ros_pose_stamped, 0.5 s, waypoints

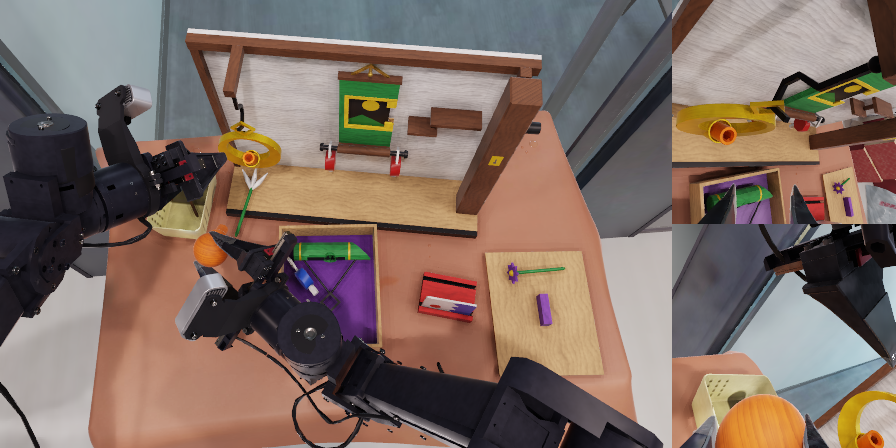R 343 143 184, 71 70 -7, 59 -55 59, 42. L 428 137 247, 57 -61 -55, -14 -73 67, 25. Camera 126 -3 813, 37 0 -93, -3 -100 -1
right_pose: {position: {x: 0.3432, y: 0.1427, z: 0.1837}, orientation: {x: -0.558, y: -0.474, z: -0.679, w: 0.047}}
right_gripper: {position: 0.0417}
left_pose: {position: {x: 0.4280, y: 0.1370, z: 0.2475}, orientation: {x: 0.878, y: 0.049, z: 0.302, w: 0.367}}
left_gripper: {position: 0.0252}

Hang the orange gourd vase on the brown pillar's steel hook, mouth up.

right_pose: {position: {x: 0.3513, y: 0.1189, z: 0.2061}, orientation: {x: -0.387, y: -0.541, z: -0.747, w: -0.020}}
right_gripper: {position: 0.0000}
left_pose: {position: {x: 0.4287, y: 0.1379, z: 0.2469}, orientation: {x: 0.879, y: 0.050, z: 0.303, w: 0.365}}
left_gripper: {position: 0.0261}
